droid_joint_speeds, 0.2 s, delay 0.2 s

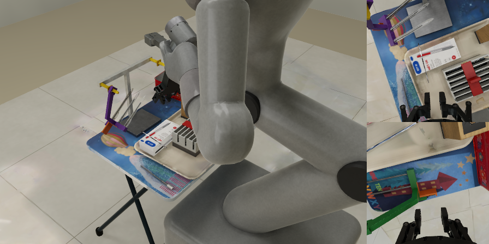R joints 25 69 -75 -113 6 47 29, 247 -276 127, 11 2 -99, 98 -15 10, 31. L joints 23 25 28 -135 -72 68 69, 240 130 224, 36 -9 -93, -24 -97 -1, 14. Camera -432 811 860, 53 -60 -61, -75 -66 0

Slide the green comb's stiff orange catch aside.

[0.34, -0.05, -0.45, 0.13, -1.19, -1.20, 0.47, 0.57, 0.00, 0.00, 0.00, 0.00, 0.00, 0.00, 0.00, 0.80]
